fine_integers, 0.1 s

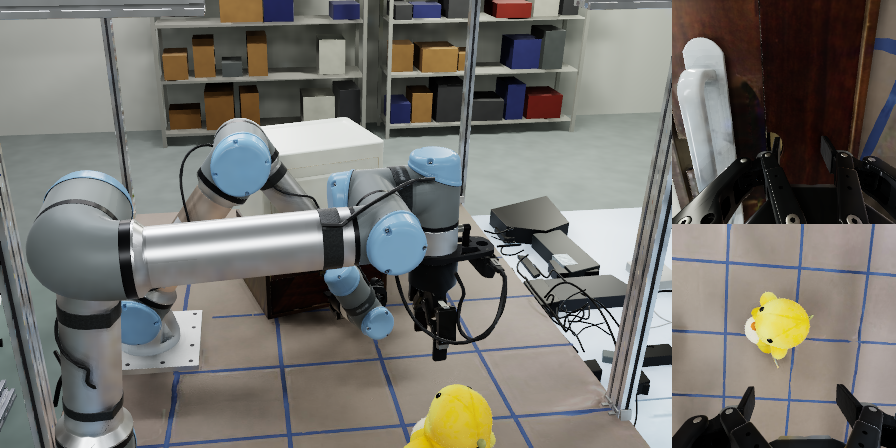R 535 -220 344, 1 -2 -100, 7 -100 2, 87. L 454 487 73, -25 95 -18, 5 -17 -98, 49. Camera 256 -1149 988, 12 90 -41, 99 -13 0
53473,-22026,34408,31161,1163,215,8719,45411,48730,7336,-17370,-2320,1876,4947

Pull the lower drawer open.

53474,-22028,34414,31161,1163,217,8780,45457,48158,6909,-17368,-2301,1905,4955
